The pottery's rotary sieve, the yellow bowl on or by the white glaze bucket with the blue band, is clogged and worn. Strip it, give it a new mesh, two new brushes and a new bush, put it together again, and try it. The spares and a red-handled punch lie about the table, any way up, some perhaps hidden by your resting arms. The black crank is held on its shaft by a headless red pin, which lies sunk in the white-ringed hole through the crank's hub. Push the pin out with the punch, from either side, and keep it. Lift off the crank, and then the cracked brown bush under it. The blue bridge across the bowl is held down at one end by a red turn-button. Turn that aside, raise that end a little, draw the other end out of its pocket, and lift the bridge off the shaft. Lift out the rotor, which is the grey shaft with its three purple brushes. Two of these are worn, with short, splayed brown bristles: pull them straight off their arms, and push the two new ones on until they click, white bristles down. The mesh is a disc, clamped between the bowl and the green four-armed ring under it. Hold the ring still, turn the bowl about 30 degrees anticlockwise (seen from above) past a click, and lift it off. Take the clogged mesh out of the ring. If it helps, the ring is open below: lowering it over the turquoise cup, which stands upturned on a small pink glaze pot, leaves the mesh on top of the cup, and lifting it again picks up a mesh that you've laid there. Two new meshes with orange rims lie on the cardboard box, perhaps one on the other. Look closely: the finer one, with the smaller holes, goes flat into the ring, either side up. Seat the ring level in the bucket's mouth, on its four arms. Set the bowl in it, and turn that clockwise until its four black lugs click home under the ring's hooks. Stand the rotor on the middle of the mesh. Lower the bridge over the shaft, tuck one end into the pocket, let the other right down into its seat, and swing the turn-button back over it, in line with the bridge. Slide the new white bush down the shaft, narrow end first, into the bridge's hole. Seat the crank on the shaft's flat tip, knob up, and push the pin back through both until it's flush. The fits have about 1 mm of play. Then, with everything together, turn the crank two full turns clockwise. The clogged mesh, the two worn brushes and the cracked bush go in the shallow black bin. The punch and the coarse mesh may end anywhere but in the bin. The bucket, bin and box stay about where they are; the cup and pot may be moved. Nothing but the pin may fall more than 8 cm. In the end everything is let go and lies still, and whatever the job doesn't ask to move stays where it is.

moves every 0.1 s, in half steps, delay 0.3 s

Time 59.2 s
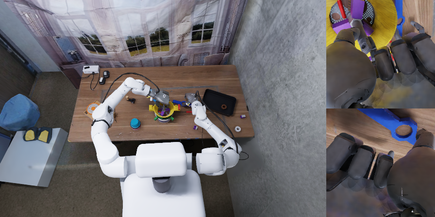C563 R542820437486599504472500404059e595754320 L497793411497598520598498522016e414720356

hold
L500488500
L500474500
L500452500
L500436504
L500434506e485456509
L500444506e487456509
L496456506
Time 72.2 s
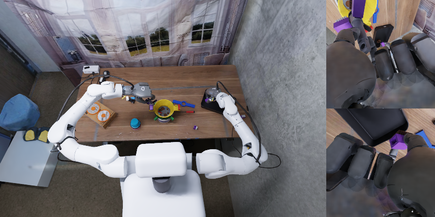C563 R583791425509599493489494401018e617731307 L475744397510595530585477548016e375704323

R569532512499514490490
R544520509498508494490
R541516510500508494490e494514504
R555520513500510492490e492516506
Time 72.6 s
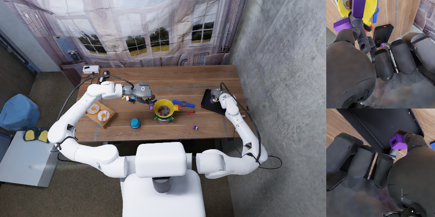C563 R593796426514599492482495402018e617732307 L475744397510595530585477548016e375704323

R565528514500512492490
R541516510500508496490
R539518510500508496490
R553522515500510492490
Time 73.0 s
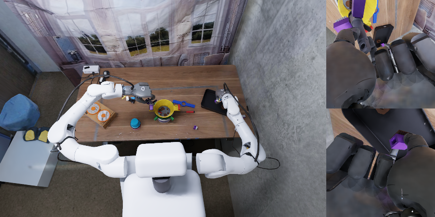C563 R604800428519598491475496403018e615734308 L475744397510595530585477548016e375704323

R567530514501512490490
R539518510500508494490
R539518510500508494490
R553522515500510494490
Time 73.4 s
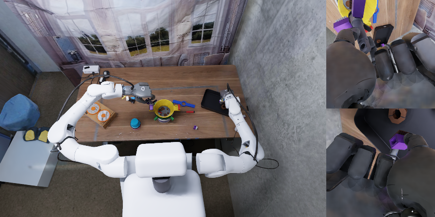C563 R615805431523597489469497405018e614735310 L475744397510595530585477548016e375704323

R567528514500514492490
R541516510500508494490
R529522510500506496490
R529530512502506496490
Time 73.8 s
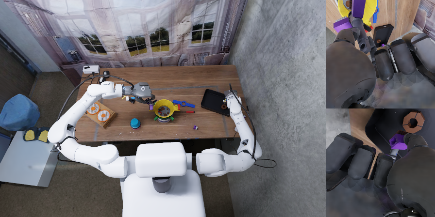C563 R625809432527595488463499407018e613736313 L475744397510595530585477548016e375704323

R530534508500506496490
R522526505
R512520507
R504520504
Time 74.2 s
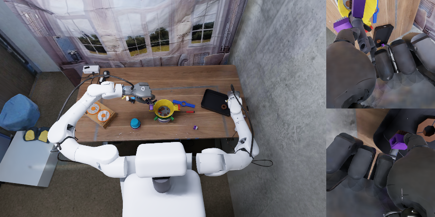C563 R632814434530594487458500409018e611738316 L475744397510595530585477548016e375704323

R498520504
R498518502
R500514504
R500514502
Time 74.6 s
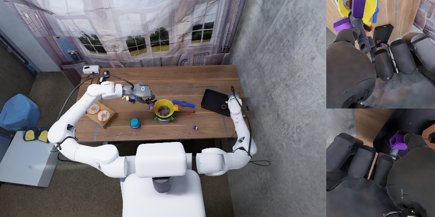C563 R635819434530594486457501410018e609740318 L475744397510595530585477548016e375704323

R498514504500502500490
R498512504
R498506504500500500520
R500500502502500498520
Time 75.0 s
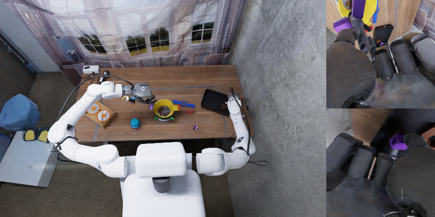C563 R635822434530594486457500410018e608741319 L475744397510595530585477548016e375704323

R498498504502500498517
hold
hold
hold
